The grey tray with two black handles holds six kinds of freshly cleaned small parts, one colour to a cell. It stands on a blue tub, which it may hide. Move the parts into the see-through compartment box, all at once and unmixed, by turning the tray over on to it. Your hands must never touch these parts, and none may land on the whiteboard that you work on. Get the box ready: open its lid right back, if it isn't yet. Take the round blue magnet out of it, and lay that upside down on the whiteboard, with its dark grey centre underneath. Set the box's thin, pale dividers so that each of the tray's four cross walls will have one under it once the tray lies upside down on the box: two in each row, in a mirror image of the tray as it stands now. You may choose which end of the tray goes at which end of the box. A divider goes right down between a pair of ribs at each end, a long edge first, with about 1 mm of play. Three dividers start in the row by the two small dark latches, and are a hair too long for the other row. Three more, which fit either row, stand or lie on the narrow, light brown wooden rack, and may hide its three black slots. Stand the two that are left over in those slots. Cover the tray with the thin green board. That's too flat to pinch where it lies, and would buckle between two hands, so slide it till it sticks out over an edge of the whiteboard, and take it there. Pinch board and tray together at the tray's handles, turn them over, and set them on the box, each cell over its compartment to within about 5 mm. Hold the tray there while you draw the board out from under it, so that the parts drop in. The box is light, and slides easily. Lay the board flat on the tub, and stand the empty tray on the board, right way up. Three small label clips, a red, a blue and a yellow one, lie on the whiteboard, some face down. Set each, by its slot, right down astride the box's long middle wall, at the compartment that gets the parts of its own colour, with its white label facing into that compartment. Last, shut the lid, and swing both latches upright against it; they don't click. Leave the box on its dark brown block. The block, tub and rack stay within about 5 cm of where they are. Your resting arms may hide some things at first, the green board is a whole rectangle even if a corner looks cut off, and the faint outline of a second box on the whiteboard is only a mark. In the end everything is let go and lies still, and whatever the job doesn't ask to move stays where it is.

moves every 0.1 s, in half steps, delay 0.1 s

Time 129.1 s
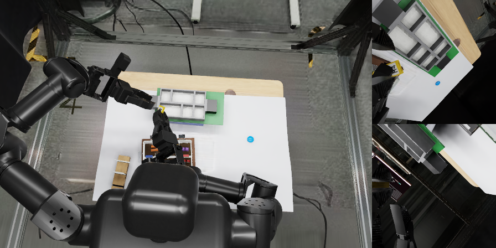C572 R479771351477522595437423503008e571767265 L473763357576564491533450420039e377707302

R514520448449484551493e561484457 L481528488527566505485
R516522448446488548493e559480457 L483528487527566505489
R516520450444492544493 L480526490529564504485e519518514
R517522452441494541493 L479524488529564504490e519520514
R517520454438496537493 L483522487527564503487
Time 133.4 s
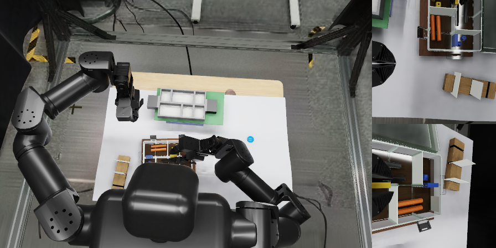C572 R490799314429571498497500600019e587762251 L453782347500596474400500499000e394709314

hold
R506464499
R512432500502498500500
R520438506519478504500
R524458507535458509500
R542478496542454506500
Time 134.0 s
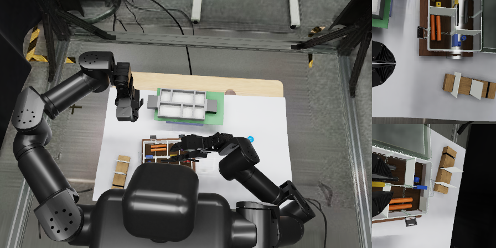C572 R492788314427569496485490598019e591759252 L453782347500596474400500499000e394709314

R550480486548454505500
R565484456553458501500
R576488433556464497500
R572506410556464497505e578380423
R564522401557462499505e566362435
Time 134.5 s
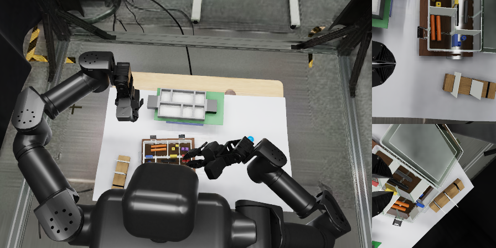C572 R506783304427568501452446569020e608741242 L453782347500596474400500499000e394709314

R550546404554462503500
R539560410553462508500
R528572427550464514500
R519574443548466517500
R509546472529482511500
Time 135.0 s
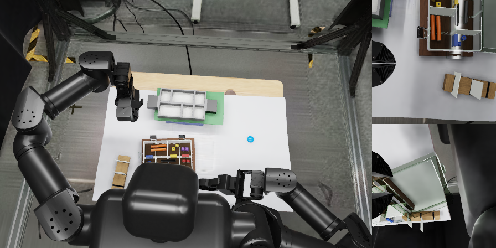C572 R515795283419558509443418511024e614725227 L453782347500596474400500499000e394709314

R501538477522484510500
R500548471534476516500
R501544473527482513500e476530472
R501530484516490507500e484518481
R499514494507496505500
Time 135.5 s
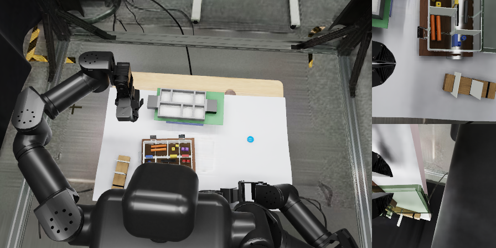C572 R516806277412546507453414480024e609733219 L453782347500596474400500499000e394709314

R500506500
hold
hold
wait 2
R482500500500502500500
R465500497
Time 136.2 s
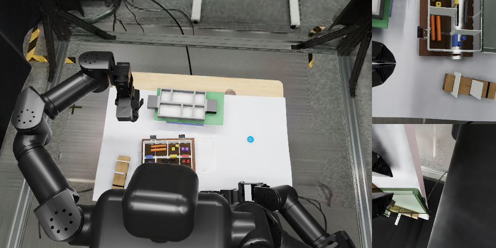C572 R516807276411545507454414478024e608735218 L453782347500596474400500499000e394709314

R452496495500502500500
R453498497
R466486495492508512500
R482478493484514524500
R498476492476520531500
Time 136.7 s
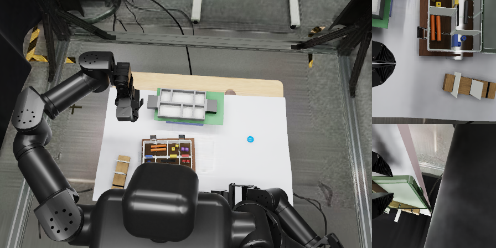C572 R506806275409540510458411483024e604739216 L453782347500596474400500499000e394709314

R507470496469524537500
R510470498462522534500
R510472500460518533500
R507470503457516529500
R505470505455514528500
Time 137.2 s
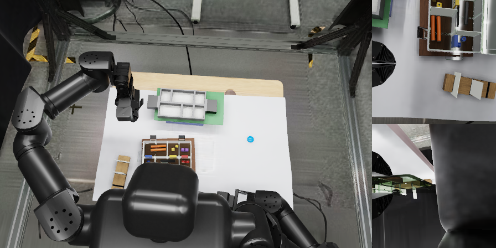C572 R507796275403515519489402519024e602740212 L453782347500596474400500499000e394709314

R505484503475506515476
R504502499494500501476
R500502498500500500484
R500500498500500500491
R500500500500500500491
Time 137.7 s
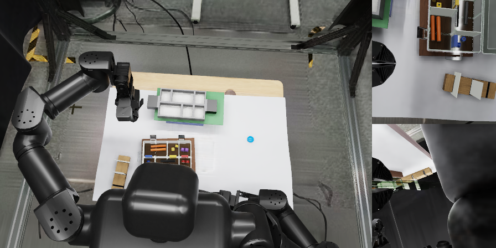C572 R508794276403509522499406534010e602740214 L453782347500596474400500499000e394709314

R500500500500500500491
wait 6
R500480510471500500491
R500460520443498499491
R503458526436496499491
R502460528437498501491
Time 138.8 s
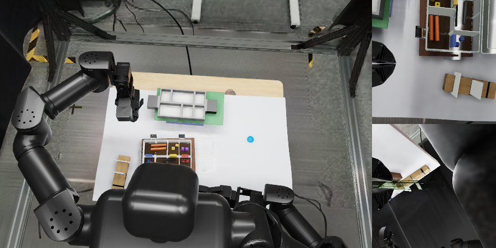C572 R508788279403514519500419559010e606737218 L453782347500596474400500499000e394709314

R500464533435498501491 Le503480504
R499470537434496499491 Le503478504
R499476543436496499491 L496498503
R499480547436498499491
R500486549434500499491
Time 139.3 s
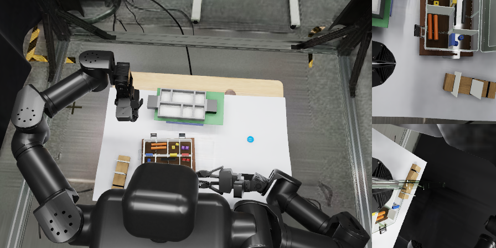C572 R508780290403521507500468595010e614728232 L452782348500596474400500499000e394706315

R501492553434498499491
R501500555436498499491
R501506555436500499491 Le503486504
R501512557436500499491 Le503484504
R501518557436498499491
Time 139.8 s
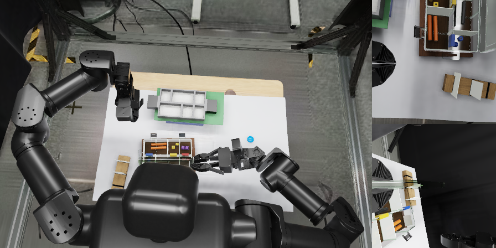C572 R508778304402521493499530596010e612734241 L453782347501596474400500499000e394705315

R503526555436500499491
R503530553436500497491
R503534546438500496491
R502536542440500498491
R503538536445502499491 L529496472505500495500
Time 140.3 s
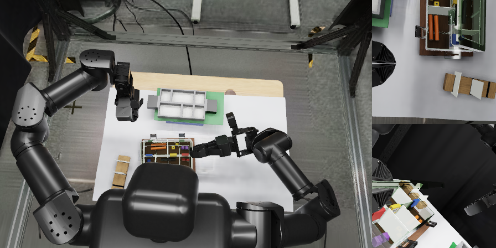C572 R508785315403513480498578562010e603746256 L452782348500596474400500499000e394704315

R502538532449502498491 L556494444508498488500
R504524520471502498515 L567490427509500486500
R502508510492502500515 L563490428509500486500
R521502504500500500512 L565490428509502486500
R541500502500500500506 L565492428509502486500
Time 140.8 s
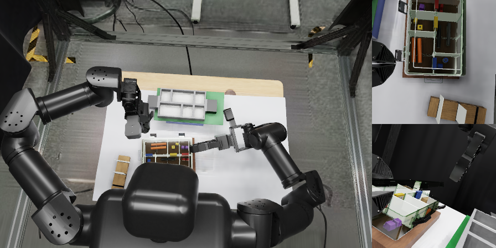C572 R509791319403508478499593537020e597750265 L466781334511598481401510497000e388703311

R553498499504500499500 L548508447508500490500
R554492493508500500500 L530526465505500495500
R557480478517500503507 L512548487
R561468467528498507506 L502560500
R561464461530496506510 L497560507
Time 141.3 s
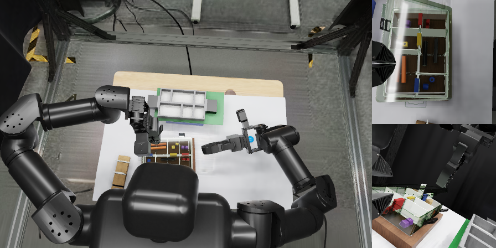C572 R522788317403508478497589546027e603744260 L476787326517598487401517497000e387706310

R559464459530498506507 L497554507
R554468465527498505509 L499542504e506528501
R549472468521498504506 L498532500e504526499
R532480477515498503505 L498498509
R522488485511498502500 L493470518
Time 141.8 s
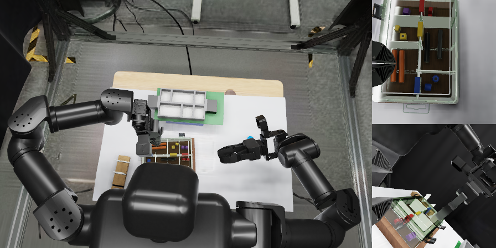C572 R536780309403508479492575566038e612734249 L475797327517598486401517497000e389711311

R509494492 L487476546
R504498497 L481492569
L481504567
L485502558
L490502541
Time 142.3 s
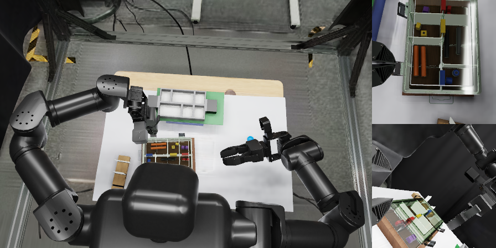C572 R538779307403508478491572569039e614731247 L472794339517598486401516498000e391710313

L494500530
L497500513
L499498504
L500498502
hold
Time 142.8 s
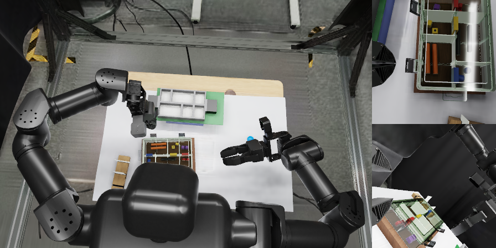C572 R538778307403508478491572569039e614731247 L470794344517598486401516497000e393710314

L500516498
L500534492
L500544490
L498544492
L498522488
L498500482
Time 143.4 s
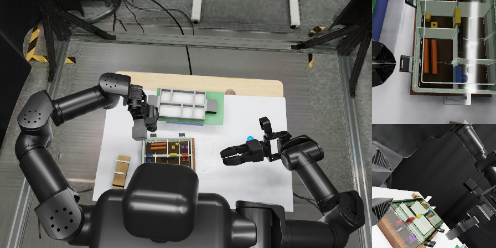C572 R538778307403508478491572569039e614731247 L471802343517598486401517497000e394713314

L500488480
L500484480
L500486482
L499490484
L500494488
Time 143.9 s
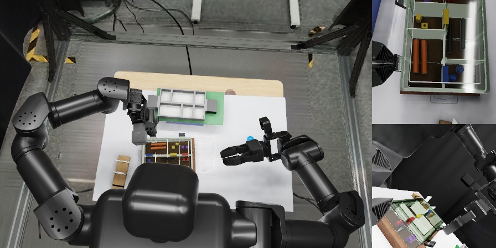C572 R538778307403508478491572569039e614731247 L471800338517598486401517497000e391712312

L500496490
L507484505
L514470518
L541476522
L563488518
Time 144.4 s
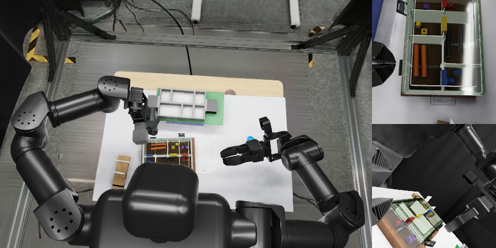C572 R538778307403508478491572569039e614731247 L473796339517598486401517497000e393711313

L553496508
L551498508e538518515
L555500509e544520516
L558500505
L529500504
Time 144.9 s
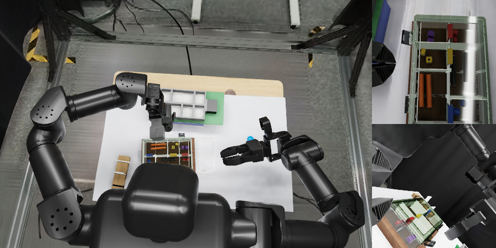C572 R538778307403508478491572569039e614731247 L487795341517598486401517497000e403713318

L524502505
L527502505
L529500502
L521500504
L517500503
